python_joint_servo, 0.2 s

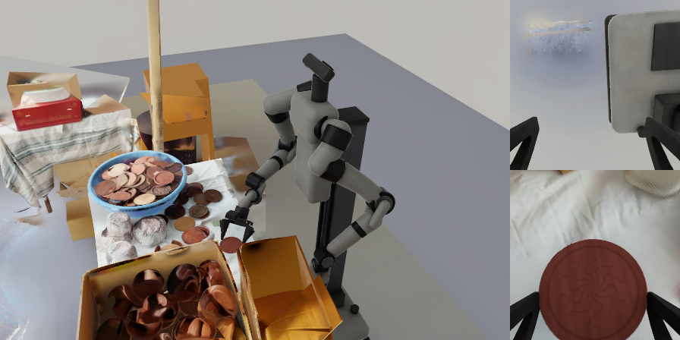R joints 23 26 -38 -126 -14 44 -13, 380 55 37, 49 53 -69, 74 -67 1, 86. L joints 54 37 10 -114 13 48 -7, 123 295 -167, 9 -1 -100, -8 -100 0, 89. Torso joints 680. Base. Camera 706 1310 1256, -26 -78 -56, -95 32 0
right.servo_j([0.397, 0.461, -0.672, -2.193, -0.241, 0.776, -0.220])
right.gripper.move(0.086)
left.servo_j([0.950, 0.643, 0.170, -1.995, 0.218, 0.838, -0.130])
left.gripper.move(0.089)
torso.move(0.680)
base.move(0.000, 0.000, 0.000)

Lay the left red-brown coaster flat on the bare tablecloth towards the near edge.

right.servo_j([0.398, 0.467, -0.672, -2.176, -0.241, 0.753, -0.226])
right.gripper.move(0.080)
